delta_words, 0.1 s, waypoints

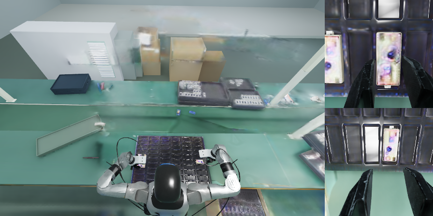R 314 934 317, -20 98 0, -1 0 100, 34. L -148 1000 295, 38 92 -1, -1 -1 -100, 27. Camera 1033, 1 77 64, 100 -1 0

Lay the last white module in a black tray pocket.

R right 2 up 2 tipaway 0 open 1 L down 1 near 1 cw 1 close 11
